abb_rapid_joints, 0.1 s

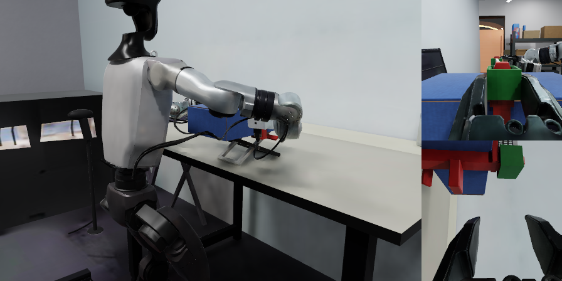R joints -15 -74 5 47 -76 -74 -73, 263 -283 182, 71 69 11, -14 -2 99, 44. L joints -43 42 -50 6 -69 -24 -49, 269 -30 197, 4 -94 35, -100 -5 -1, 28. Camera -491 -902 317, 62 75 -23, 77 -64 0
T_ROB_R: MoveAbsJ [-15.0,-74.1,5.0,46.7,-75.7,-74.1,-73.5], vmax, fine, tool0;
T_ROB_R: g_MoveTo 44.3;
T_ROB_L: MoveAbsJ [-42.9,41.7,-50.0,6.4,-68.8,-23.8,-48.8], vmax, fine, tool0;
T_ROB_L: g_MoveTo 27.7;

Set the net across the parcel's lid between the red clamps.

T_ROB_R: g_MoveTo 45.0;
T_ROB_L: MoveAbsJ [-42.9,41.7,-50.0,6.5,-68.8,-23.7,-48.8], vmax, fine, tool0;
T_ROB_L: g_MoveTo 40.7;
